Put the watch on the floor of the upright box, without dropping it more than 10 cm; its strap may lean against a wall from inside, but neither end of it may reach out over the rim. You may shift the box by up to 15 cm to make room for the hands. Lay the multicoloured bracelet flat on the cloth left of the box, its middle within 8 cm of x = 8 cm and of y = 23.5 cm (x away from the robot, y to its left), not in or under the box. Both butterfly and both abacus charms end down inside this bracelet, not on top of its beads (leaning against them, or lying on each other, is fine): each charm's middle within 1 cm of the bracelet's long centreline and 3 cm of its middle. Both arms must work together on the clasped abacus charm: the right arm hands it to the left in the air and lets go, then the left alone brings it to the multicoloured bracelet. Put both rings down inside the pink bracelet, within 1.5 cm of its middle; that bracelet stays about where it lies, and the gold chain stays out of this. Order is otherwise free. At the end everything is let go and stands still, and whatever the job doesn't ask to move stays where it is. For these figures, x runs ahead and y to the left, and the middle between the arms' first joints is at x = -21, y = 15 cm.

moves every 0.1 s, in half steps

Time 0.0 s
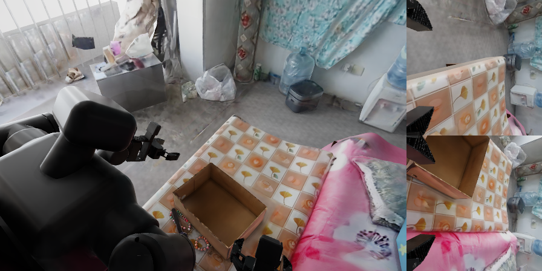C545 R544684322532559574592501460082e460643224 L466717448560559555569497428082e374676353

R467514524483482496461
R433530547468464494461
R411532563463454495464
R445518540478472497476e606500491
R481498518497490498492e541496496
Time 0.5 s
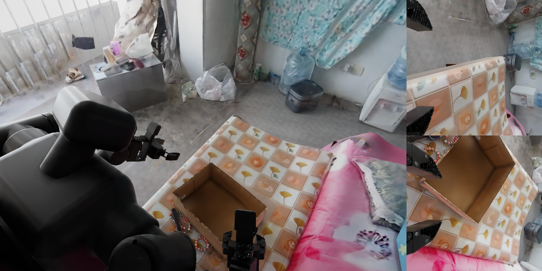C545 R531689331517573566598491484044e482643220 L466717448560559555569497428082e374676353

hold
hold
hold
hold
R488512526483482501500
R473524552465464503500
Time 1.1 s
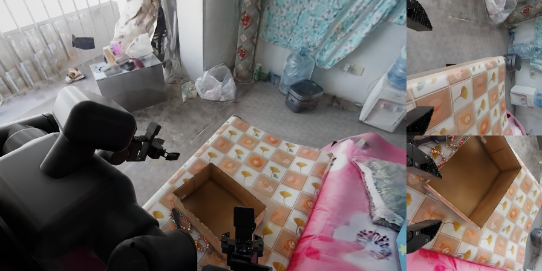C545 R529693333511579560599493492044e493644225 L466717448560559555569497428082e374676353

R472518575463454502500
R474518576463452502500
R475524567457454500500e740402684
R467528562448450499500e713384719
R451534549446448488500e665392737
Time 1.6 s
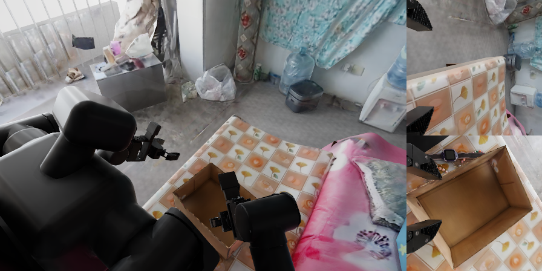C545 R517697350490590543597499526044e536643256 L466717448560559555569497428082e374676353

R433542537445444478500e623396758
R418550527443440470500e585404778
R409556522441434462500e549406800
R421560511441430454500e517404803
R438562503442428450500e482394797
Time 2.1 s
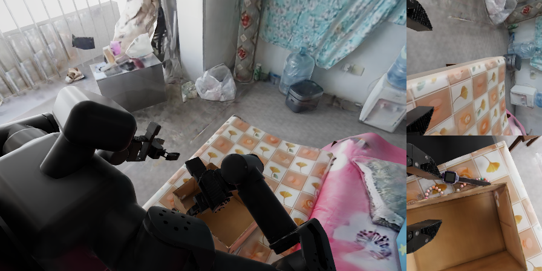C545 R495704357483597517584505555044e547636292 L466717448560559555569497428082e374676353

R478550493456444454500e477406724
R517534489471464460500e480426640
R530514494488486478500e490462556
R514504497497500493500
hold
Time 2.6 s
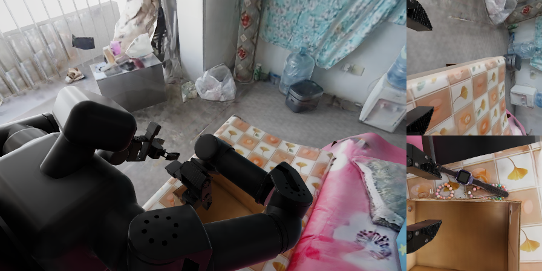C545 R494709356500600500572499570044e544626317 L466717448560559555569497428082e374676353

hold
hold
hold
R500526500499500502490
R502552501499500502490
R497556493499500502492
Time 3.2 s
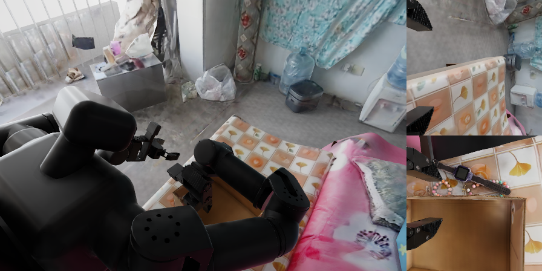C545 R495715357501600501572499569036e543629316 L466717448560559555569497428082e374676353

R494544494
R496524495499500502464e501498503
R495508497499500502465e503486507
R503498499501498498473
R503500499498498499492
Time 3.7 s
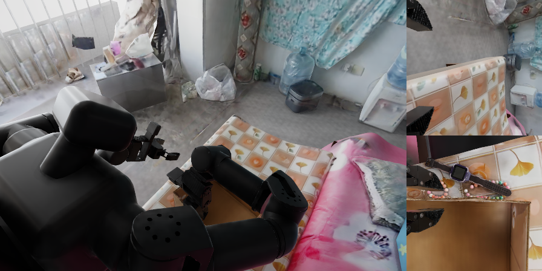C545 R495720357500600501572500570004e543630316 L466717448560559555569497428082e374676353

hold
hold
hold
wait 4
R508498505
R516494513
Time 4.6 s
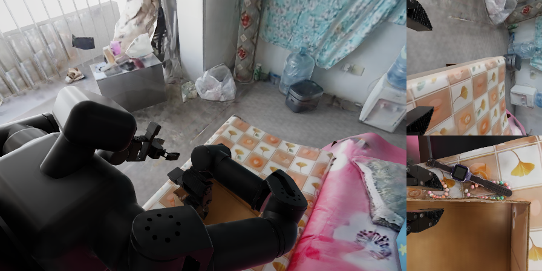C545 R495720357500600499571501570004e543629316 L466717448560559555569497428082e374676353

R532492528
R544492539e514456507
R553492547e518442509
R559494548
R557496545
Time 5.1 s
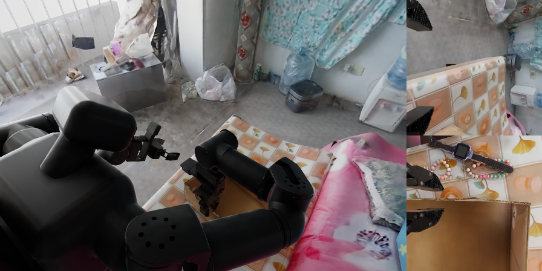C545 R507718367500600500571501570004e545621318 L466717448560559555569497428082e374676353

R552498541
R540502531
R529506521e500462514
R514506512e501472510
R516502508
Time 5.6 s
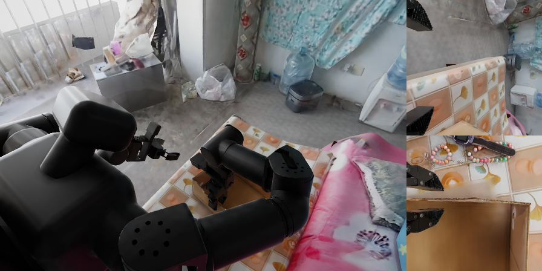C545 R514719373500600499571501570004e545614321 L466717448560559555569497428082e374676353

R505500503
hold
hold
R500498500502500501526
R500498500502500501526
R494462498501500498522
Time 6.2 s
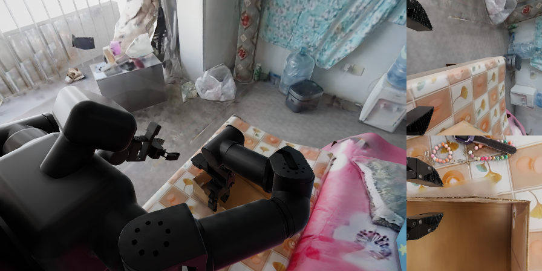C545 R514718372500600499572501570023e546613320 L466717448560559555569497428082e374676353

R491424496501500498510
R468430486503508499527e507468497
R449458469503516499525e501490498
R438500457502520501520
R438528457502522501509
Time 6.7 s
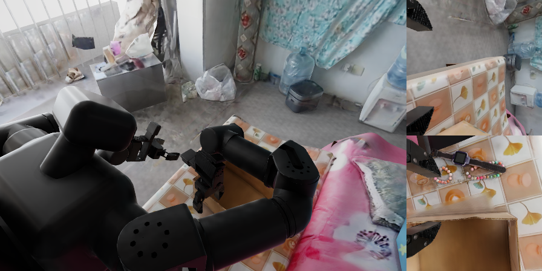C545 R503709365500600501579499561051e546612320 L466717448560559555569497428082e374676353

R438560452500524500500
R443574453498522499500e491544499
R440580449497522501500e489556495
R440580449499522502500
R442574450498520503500
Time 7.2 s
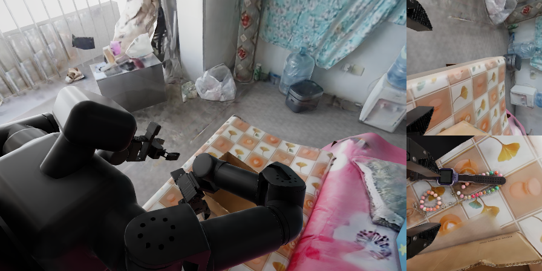C545 R489727355501600501590499543053e544624319 L466717448560559555569497428082e374676353

R443566453498516503500
R452550464499510502500
R457536467
R478518483
R491506492
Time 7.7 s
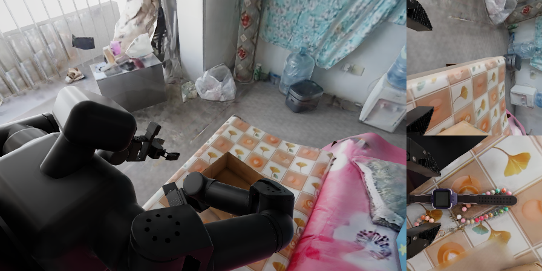C545 R480736347500600500593500538053e541634317 L466717448560559555569497428082e374676353

hold
hold
R498512503
R498524503500502500500
R497524501
R498520499
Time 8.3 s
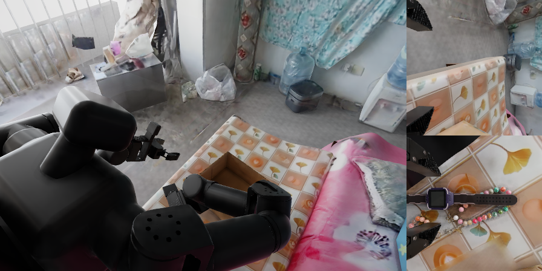C545 R479740348500600500593500537053e540635317 L466717448560559555569497428082e374676353

R500510500500500500460
R500504500500500500460
R500502500500500500460
R500502500500500500460
R500502500500500500460
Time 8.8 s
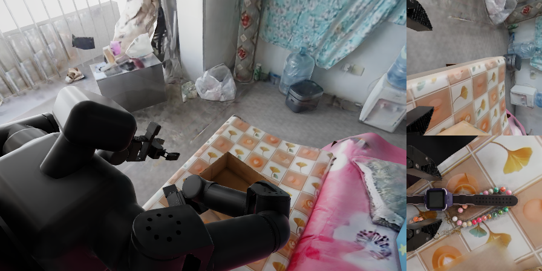C545 R479741348500600500593500537040e540635317 L466717448560559555569497428082e374676353

R500502500500500500460
hold
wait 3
R500478500
R500454500
R501424503
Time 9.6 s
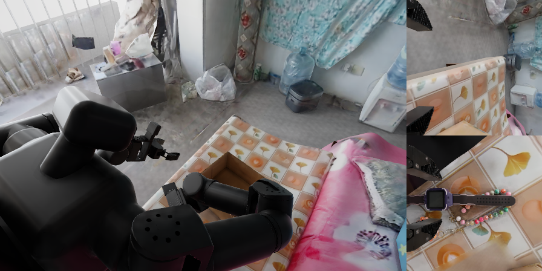C545 R479737347500600499593500537040e540634317 L466717448560559555569497428082e374676353

R503406507 Le477494521
R512394515503496499490 Le471492526
R520390520503494499490e522446495
R532392528503490499490e521442497
R537394534503488499490
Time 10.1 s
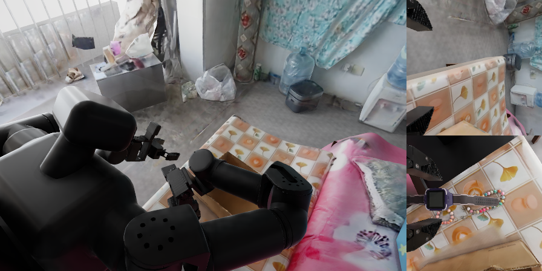C545 R483709350500600498591501541040e546620317 L466717448560559555569497428082e369675356

R544394539504488498490 L496496462500518507478e445482529
R544396539503488499490 L490492424500536514478e416468541
R556420546503488499490 L483492405502546518481
R569440555504488498490 L485492399501546517489
R584468562503490499490 L485492399502546518500
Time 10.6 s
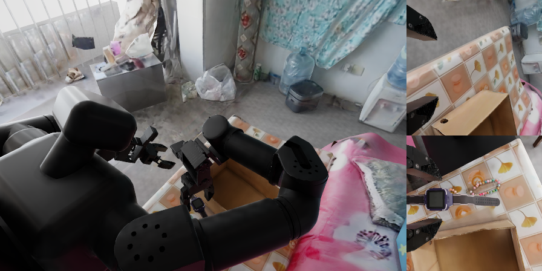C545 R497690360500600499585500552040e548606318 L464714430567566535542505410061e354668364

R591486569503490499490 L487492400502546518500
R592498568500492500490 L485494399501546520500
R586498566501490503490e498454506 L484492401500544519500
R599490572500488500490e500434500 L487490403501546517500
R614488577500484500490e498428499 L487490403501546517500
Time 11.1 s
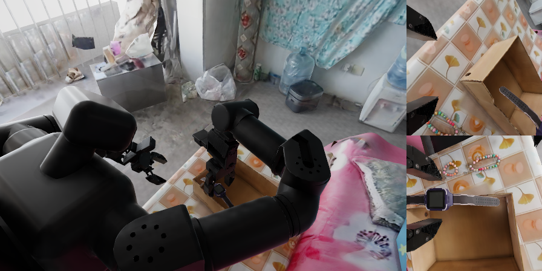C545 R515691374500600500582500558040e547603319 L461712405565576508503509400061e346658378

R620498583500484500490e496430502 L495504409502546518500
R625506582498482499490e492440509 L507516413503546517500
R612540566497484498490e489478517 L520536422502546518500
R593574544498492496490e489518521 L530550429502546518500
R549602513 L534556434502546518500
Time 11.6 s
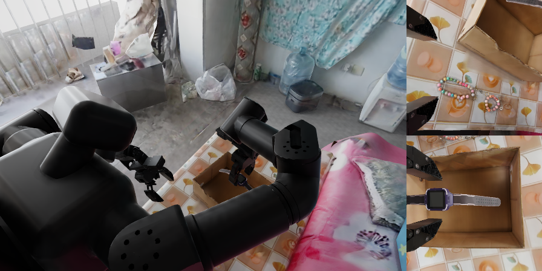C545 R537701389500600501576499565040e545599322 L465719385551585486462507408061e356655394

R516612501 L536558430502546518500
R504610498 L537556433502546518500
R501608496 L534556434501546517500
R499594497 L528554449503536514500
R501584496e484564506 L524554460502528511500
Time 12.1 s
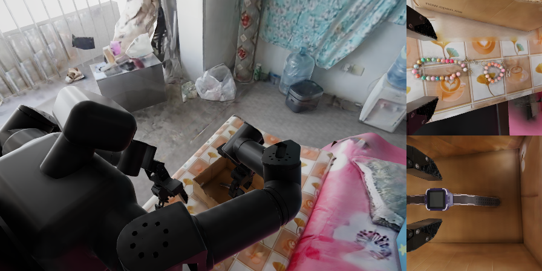C545 R538726389501600501576499565040e542614326 L474732369531591472431501427061e378657403

R502570497e485558505 L515550474501514506500
R495564497 L508546488
R496548502 L498530496
R500538500 L493514496
R501520498 L496506499
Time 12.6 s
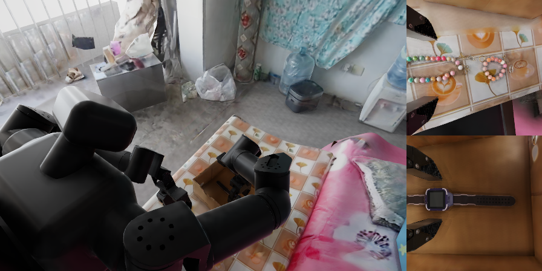C545 R538739389500600500576500564040e539623327 L477739367529591471428501430061e384659402

R501506498 L496504499
L494504498
L494504498
L496502499
hold
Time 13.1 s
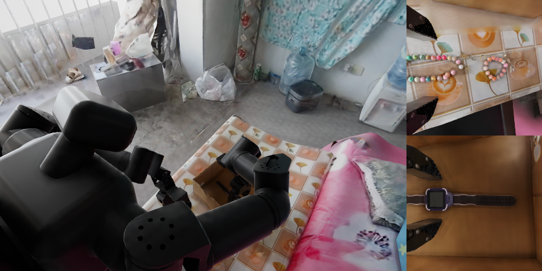C545 R538739389500600500577500564040e539623327 L476739367528591471429500430061e383659402

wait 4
R500500500500500500516 L500504500
R500500500500500500516 L500510500500498500500
R500500500500500500514 L499514502
R500500500500500500507 L499512502
L502508501
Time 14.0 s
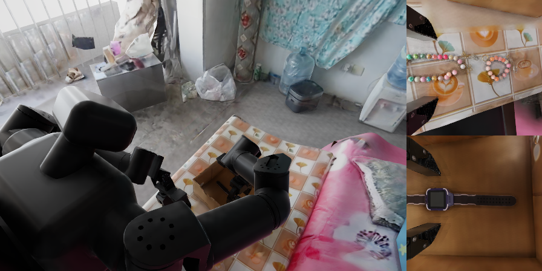C545 R538739389500600500577500564054e539623327 L476742367529591471429500430061e383659402

L502508501
L503508499
L503508499
L501508498
L500508500
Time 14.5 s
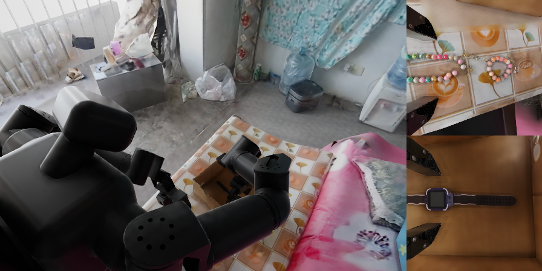C545 R538739389500600500577500564054e539623327 L476743367529591471429500429061e383660401

L502508501
L500500500
L500500500
hold
hold
